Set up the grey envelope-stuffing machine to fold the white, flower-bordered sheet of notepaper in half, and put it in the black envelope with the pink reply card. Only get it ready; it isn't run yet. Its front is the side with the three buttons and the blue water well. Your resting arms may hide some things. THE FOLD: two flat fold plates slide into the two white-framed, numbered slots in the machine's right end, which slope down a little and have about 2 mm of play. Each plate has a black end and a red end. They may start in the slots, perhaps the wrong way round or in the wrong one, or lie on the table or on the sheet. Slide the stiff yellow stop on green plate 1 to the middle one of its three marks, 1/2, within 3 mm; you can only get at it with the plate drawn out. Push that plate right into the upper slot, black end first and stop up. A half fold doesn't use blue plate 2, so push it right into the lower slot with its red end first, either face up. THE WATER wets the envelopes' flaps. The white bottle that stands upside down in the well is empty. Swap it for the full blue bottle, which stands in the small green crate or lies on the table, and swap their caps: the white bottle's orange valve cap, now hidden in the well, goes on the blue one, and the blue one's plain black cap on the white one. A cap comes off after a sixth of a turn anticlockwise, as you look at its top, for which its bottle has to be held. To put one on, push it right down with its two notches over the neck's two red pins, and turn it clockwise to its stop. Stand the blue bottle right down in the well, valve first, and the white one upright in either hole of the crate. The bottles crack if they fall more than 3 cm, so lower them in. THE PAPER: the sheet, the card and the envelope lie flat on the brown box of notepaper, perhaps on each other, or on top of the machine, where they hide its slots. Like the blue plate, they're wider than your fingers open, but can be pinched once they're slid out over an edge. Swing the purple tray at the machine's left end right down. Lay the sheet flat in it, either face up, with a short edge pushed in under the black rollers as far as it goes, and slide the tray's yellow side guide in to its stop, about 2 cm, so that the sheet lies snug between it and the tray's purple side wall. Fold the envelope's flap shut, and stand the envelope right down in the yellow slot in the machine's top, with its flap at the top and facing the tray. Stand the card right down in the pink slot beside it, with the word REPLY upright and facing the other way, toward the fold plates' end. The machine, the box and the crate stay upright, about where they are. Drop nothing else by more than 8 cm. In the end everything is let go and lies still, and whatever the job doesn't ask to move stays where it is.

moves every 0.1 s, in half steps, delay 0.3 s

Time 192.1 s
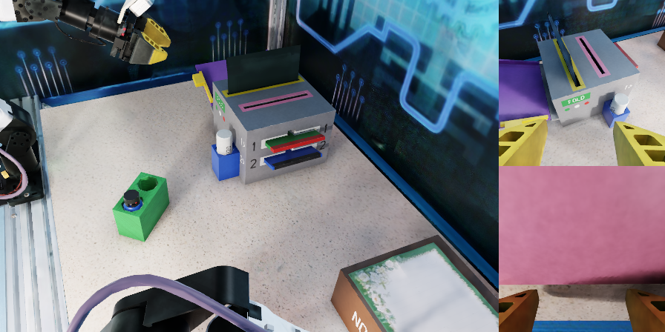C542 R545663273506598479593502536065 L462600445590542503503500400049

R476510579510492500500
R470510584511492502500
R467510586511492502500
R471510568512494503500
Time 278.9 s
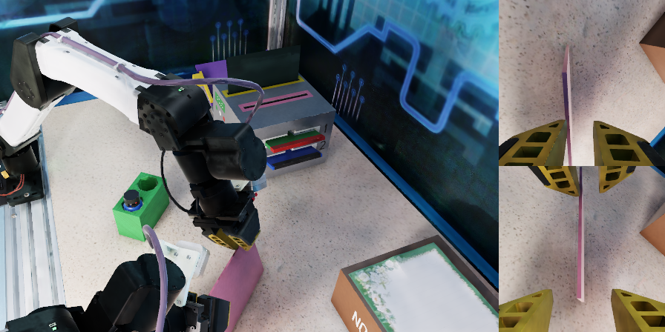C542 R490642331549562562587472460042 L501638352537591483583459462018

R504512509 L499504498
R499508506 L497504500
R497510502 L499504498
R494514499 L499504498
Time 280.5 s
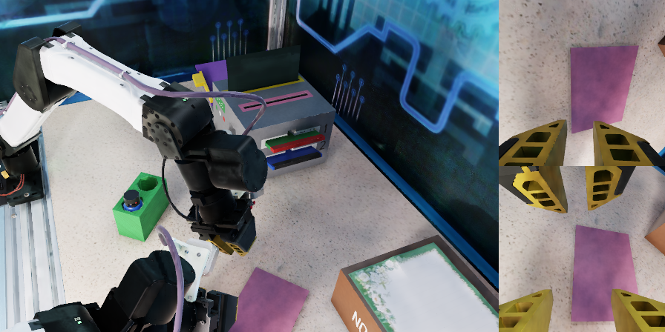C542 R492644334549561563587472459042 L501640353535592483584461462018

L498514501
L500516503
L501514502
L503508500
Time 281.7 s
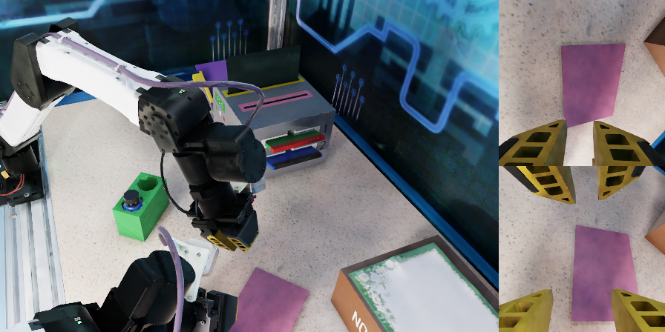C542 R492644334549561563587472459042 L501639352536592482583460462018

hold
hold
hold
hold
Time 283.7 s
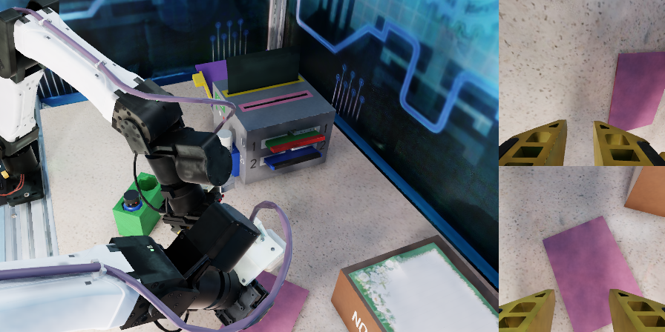C542 R508643336543581539557509418045 L485649362532594486585466460018

R539542454485598558510 L473504500491496487500
R535544450480600554509 L485508496491496487500
R531546445478602551500 L495510494491496487500
R520552446476592545500 L505510489491494487500
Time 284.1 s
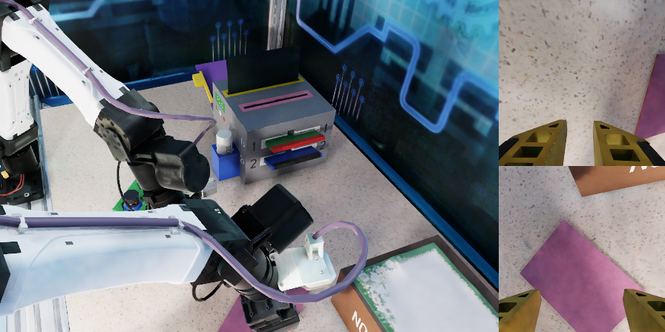C542 R518646335533592521514517403066 L477655365533593486584464460018

R510556446477582539500 L508510487491494487500
R493556453481556531500 L509498486490496490500
R486552458483536525500 L512488486491496492500
R484546467486522518500 L511484487492496493500
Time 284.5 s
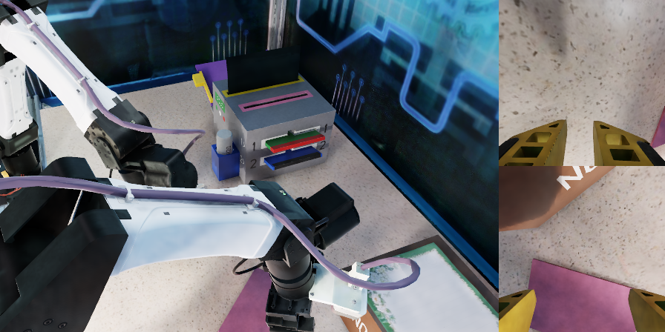C542 R526652332522597505471511405070 L475660366535592485584462461018

R486546471488514514500 L507486490494496495500
R487542472488512514500 L504486492495496496500
R484540472488510514500 L502488493495496496500
R487536472488508514500 L502488493
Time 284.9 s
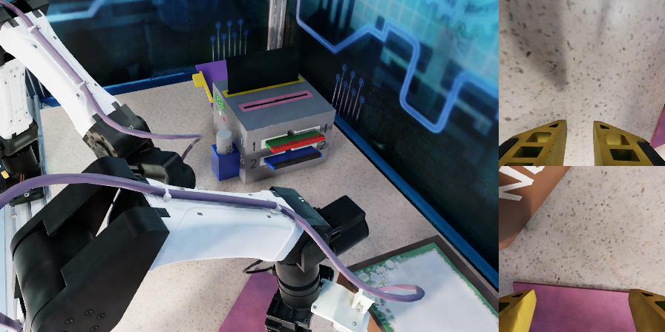C542 R526656330517599501459508409070 L476660365537591484583459461018

R487532472489508513500 L501490494
R487532472489508513500 L499490496
R487532472489508513500 L500494497
R487528475488506511500
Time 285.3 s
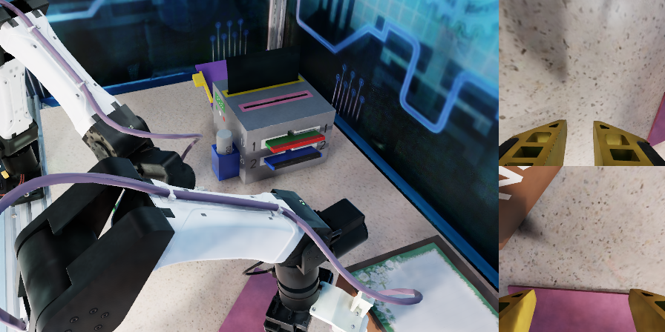C542 R526657330517599500458507409070 L476660364538591483583458463018

R488516484492504509500
R490506490495502506500
R490500493
R492498496
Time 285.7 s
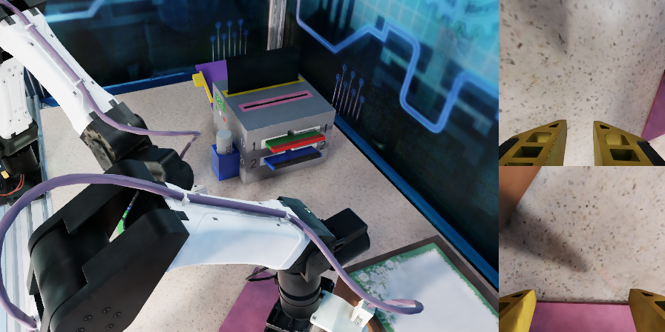C542 R526661327513599496455503411070 L477658364539590482583457464018

R496498498
hold
hold
R502498503
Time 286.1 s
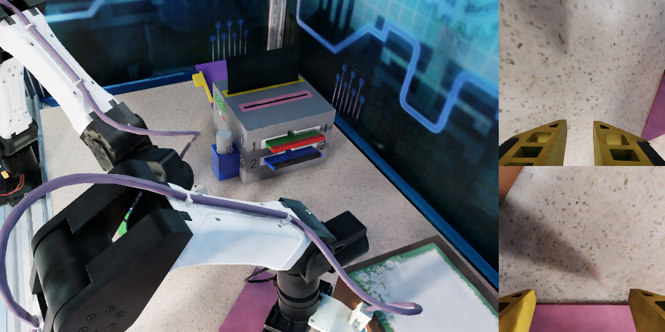C542 R524662326511599495455501411070 L477658364539590482583457464018

R504498502
R504498502
R504498502
R504498502
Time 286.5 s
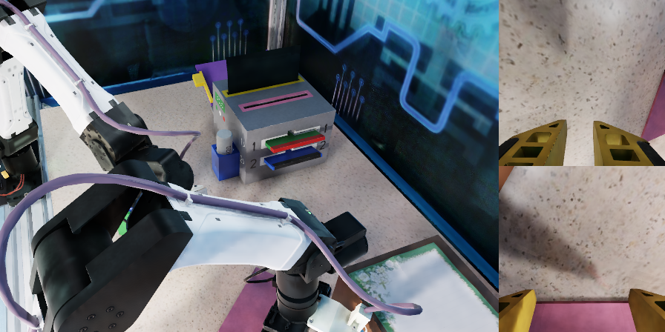C542 R524662326510599494455500411070 L477658364539590482583457464018

R504498502
R504498502
R502504503
R501512504
R501512504
R501510504
R491508512
R479506518502498496500
R469506518
R461502524
R457498526503496498500
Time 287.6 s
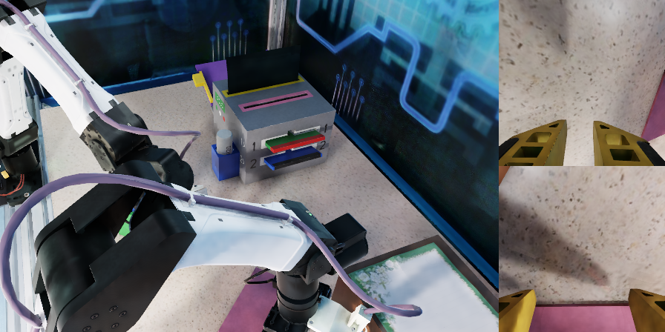C542 R524663326510599494454500411070 L477658364539590482583457464018

R450498527503494500500
R446498525504494502500
R443498524504496502500
R442498523504496505500
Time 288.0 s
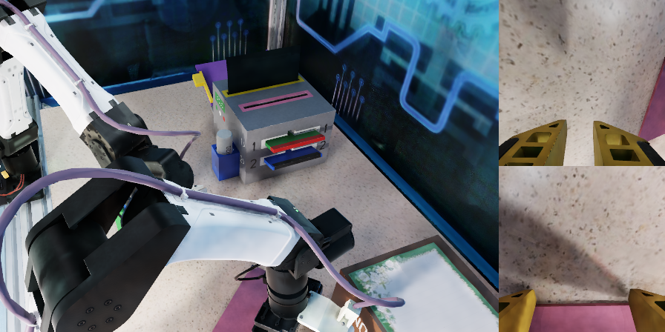C542 R520664329513599493455500411070 L477658364539590482583457464018

R441498524504496505500
R439498522504496505500
R438498521504496505500
R438498521504496505500
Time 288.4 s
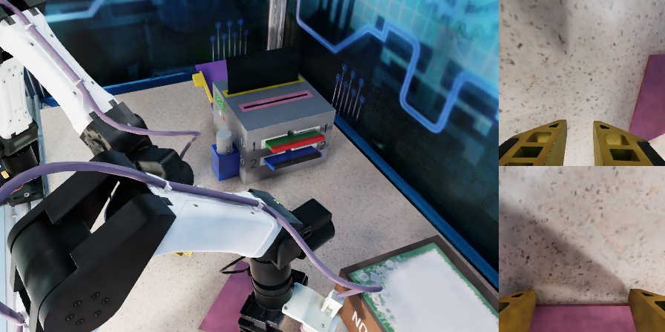C542 R515664332514599493456500410070 L477658364539590482583457464018

R438498521505496506500
R441498518505496506500
R445498516505496506500
R449498515505496506500
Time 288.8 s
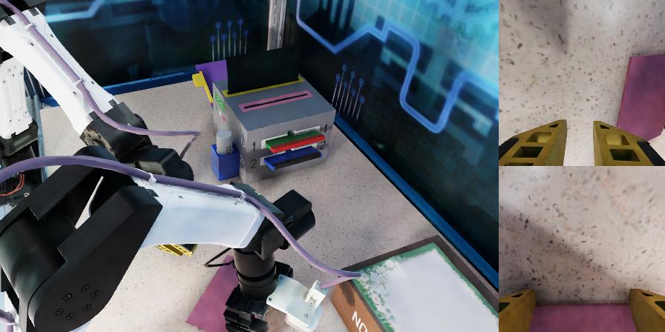C542 R510664335514599493457500410070 L477658364539590482583457464018

R457498509505498506500
R457498509505496506500
R459498508505496506500
R455498510505496506500
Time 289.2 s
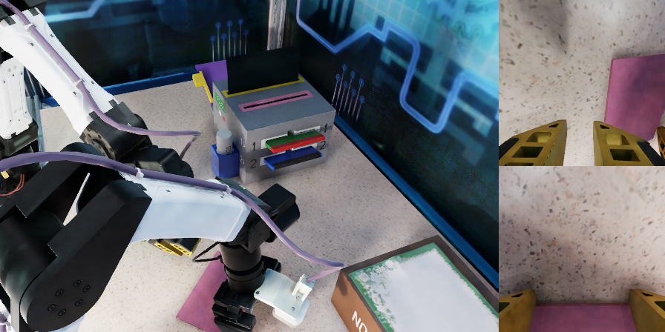C542 R506664338514599493458500409070 L477658364539590482583457464018

R454498511505496506500
R457498509505496506500
R462498506505496506500
R467498502503496508500
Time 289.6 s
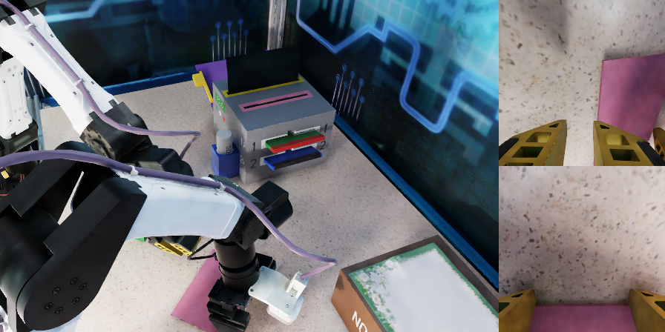C542 R504664339515599494458500409070 L477658364539590482583457464018

R471498501503496508500
R471498501505496506500
R471498501503496508500
R474498502503498508500
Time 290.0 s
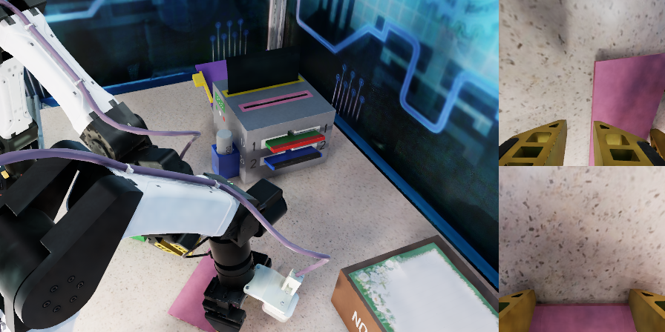C542 R503664339515599494458500409070 L477658364539590482583457464018

R484498502504498505500
R487498499
R487498499
R493498500
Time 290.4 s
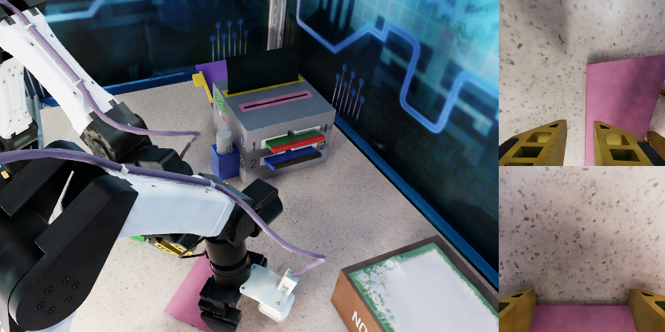C542 R501664339514599494459500409070 L477658364539590482583457464018

R496498501
hold
hold
hold
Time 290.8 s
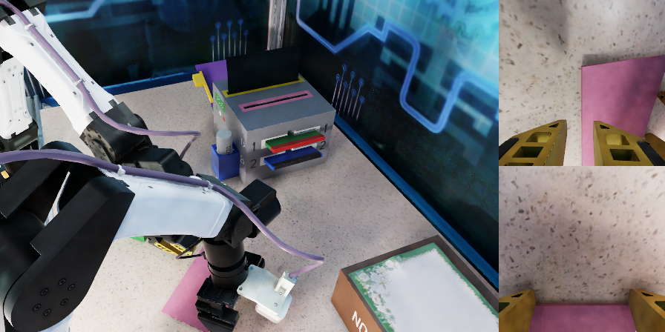C542 R500664339513599495459501409070 L477658364539590482583457464018

hold
hold
R504492499501500504500 L505504496
R508486497503500508500 L510508493500500503500
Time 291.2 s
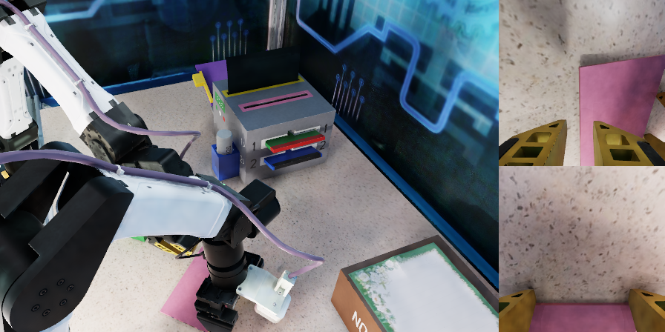C542 R499664339512599496460501409070 L477658364539590482583457464018

R515486514509500523494 L515512489
R524486532516500535494 L519510486500500503500
R531488549521500546491 L521504485
R525504551522496553494 L519500486
R510510545521494559492 L512502489
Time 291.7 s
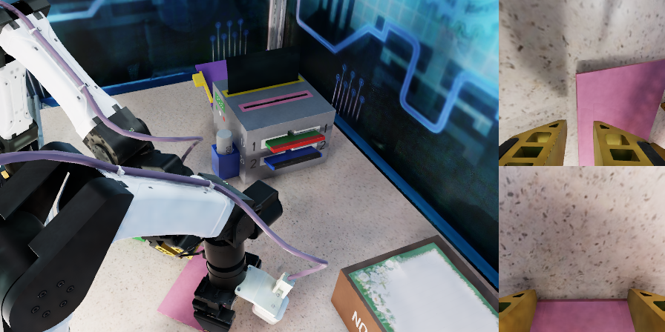C542 R499661341503600500459501409065 L477662364537591484584459463018

R504508542521494559495 L510502490
R500506527516494543500 L510500490
R495504514510496527500 L510498490
R491504502505496516500 L508500491
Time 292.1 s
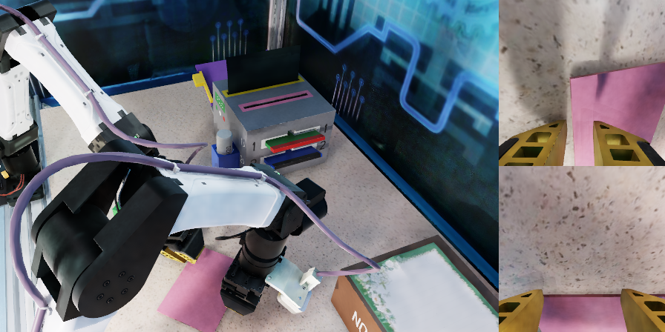C542 R504661349479597512458502409055 L478663363537591484584459463018

R500506500502498509500 L508498491
R507512500 L508500491
R510516500 L507498492
R510520500 L505500494
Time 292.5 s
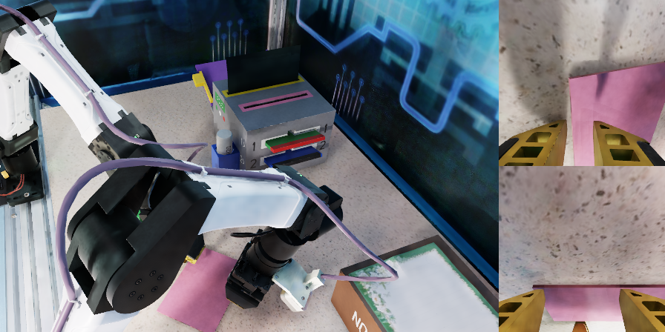C542 R502661351469594516459501409055 L478663363537591484584459463018

R510522500 L502500496
R510524500
R511526502
R511528502
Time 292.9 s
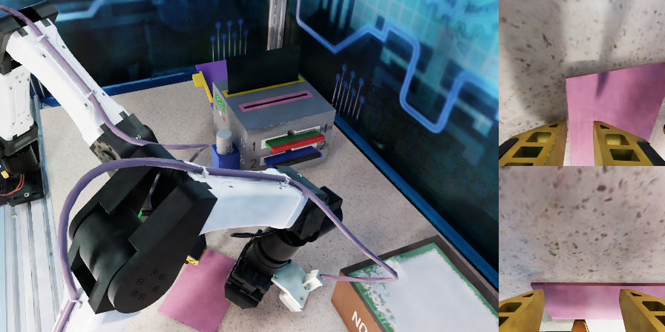C542 R502661351468593516460501409055 L479663362538591483583458464018

R511530502
R511528502
R511526502
R511526502
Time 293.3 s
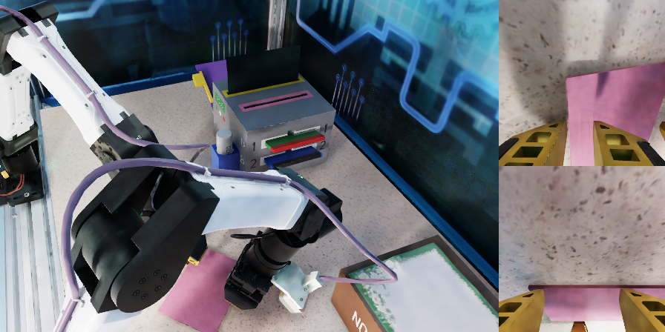C542 R501662351467593515460500409055 L479663362538591483583458464018

R511526502
R510526500
R510524500
R508520501
R507516500
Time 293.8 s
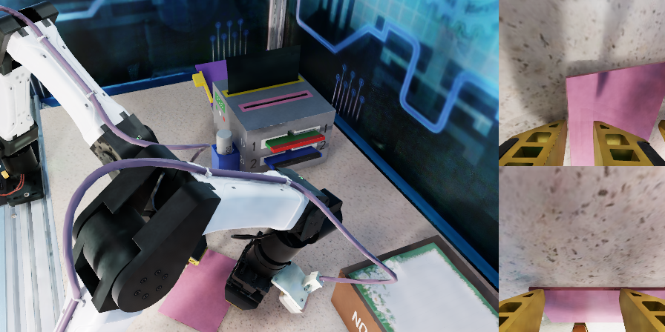C542 R502663351467593515460501409055 L479663362538591483583458464018

R506516501
R506514501
R506514501
R506514501
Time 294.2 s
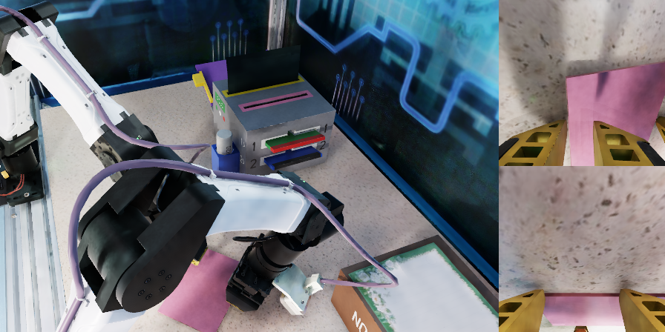C542 R502663351466593516459501409055 L479663362538591483583458464018

R506514501
R506514501
R506514501
R506514501
R506514501
R506514501 L502500499
R506514501 L504500499
R506514501 L506500498
R506514501 L508500497501502502500
R506514501 L509502496498502494500
R506514501 L511504495496502488500
R506514501 L511504495496500488500
R506514501 L509506496495502489500
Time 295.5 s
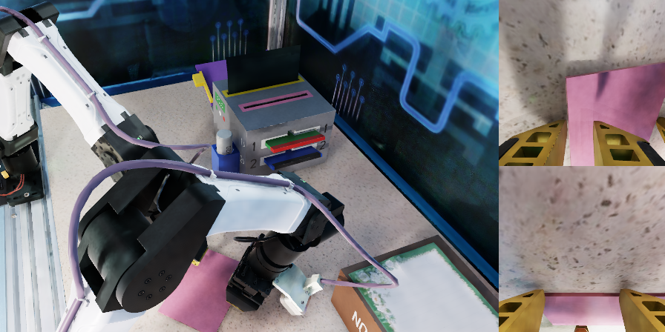C542 R502663351466593516459501409055 L480663362537591484584459463018

R504514499 L509504496496502491500
R504514499 L506506498496502491500
R504514499 L506506498497502492500
R504516499 L506506498497502492500
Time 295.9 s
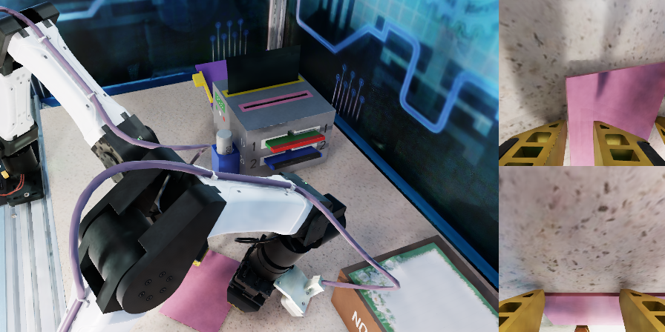C542 R502663351466593517458501409055 L480663362539591483583458464018

R504516499 L506506498497502492500
R503514500 L506506498497502492500
R503514500 L506506498497502492500
R503514500 L506506498497502492500
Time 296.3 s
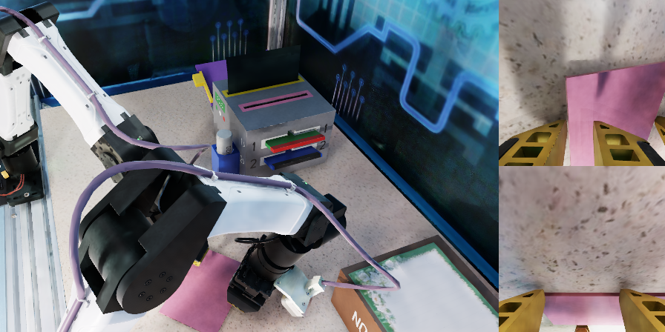C542 R503663351466593517458501409055 L480663362539591483583458464018

R503514500 L506506498497502492500
R503514500 L506506498497502492500
R504516499 L506506498497502492500
R504516499 L508504497495502489500
R503514500 L509504496495502486500
R503514500 L511502495493502483500
R503516500 L514500495493502483500
R503516500 L515500494491502482500
R503514500 L517498493493502480500
R503514500 L517500493494502482500
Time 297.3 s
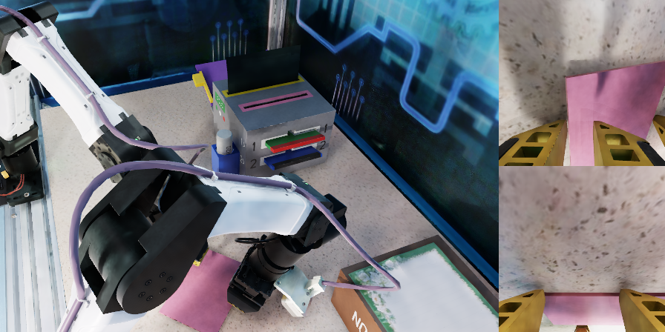C542 R503663351466593517458501409055 L480663362541589481582455465018

R503516500 L517500493494502485500
R503514500 L517496493495502486500
R501516502 L515494494496502488500
R501516502 L515492494497502490500
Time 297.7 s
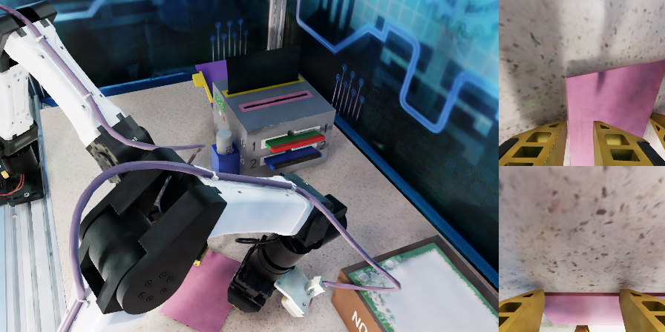C542 R503663351466593517458502409055 L480662361544588480581452465018

R501514502 L515490494497502490500
R501514502 L515488494497502490500
R501514502 L515486494498502491500
R501514502 L515484494498502491500
R501516502 L515482494498502491500
R501514502 L515478494500502493500
R501514502 L515476494500502493500
R501516502 L515472494499502496500
R501516502 L517470493
R501514502 L517468493499502496500
R501514502 L517466493499502496500
